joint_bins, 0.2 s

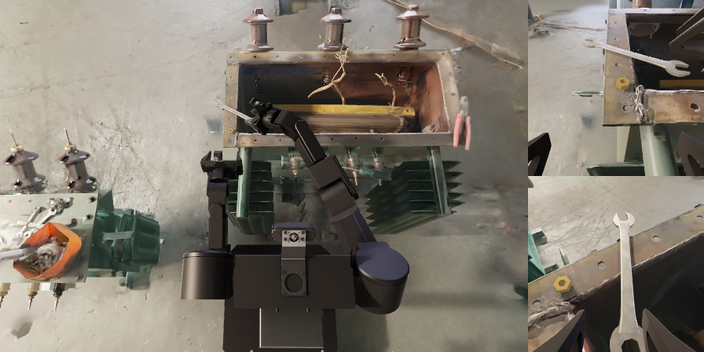R joints -47 -4 31 -56 -26 31 45, 584 124 258, 40 72 -56, 87 -49 -1, 44. L joints -2 -5 1 114 6 1 -43, 439 220 246, 93 -2 -36, -2 -100 1, 99. Camera -2 54 1350, 31 2 -95, 0 -100 -2

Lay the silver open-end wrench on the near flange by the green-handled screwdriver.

125 126 131 135 129 130 123 112 128 128 128 128 128 128 128 253
